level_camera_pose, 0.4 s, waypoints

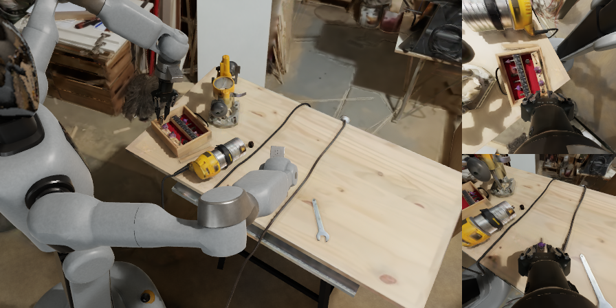R 133 1167 850, 6 86 50, 99 0 -11, 31. L -257 1125 1123, -21 96 -16, -89 -26 -38, 24. Camera 1185, 0 76 65, 100 0 0
R533792462506586550599500489031 L436781531479596484411474462024

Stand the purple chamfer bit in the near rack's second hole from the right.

R533792463506586551599500488000 L436770534500594467410485459032
